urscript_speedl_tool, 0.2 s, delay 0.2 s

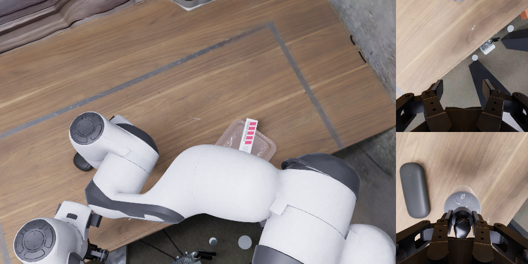R -215 1103 255, 0 100 0, 77 0 -63, 29. L -266 1050 42, 1 100 0, 96 -1 -26, 59. Camera 1273, 0 95 30, 100 0 0

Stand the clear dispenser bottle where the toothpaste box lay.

speedl(in_tool([-0.003, 0.000, 0.000, 0.01, -0.02, 0.00]), a=5) # right
rq_move(25) # right
speedl(in_tool([0.000, 0.000, 0.000, 0.00, 0.00, 0.00]), a=5) # left
rq_move(77) # left
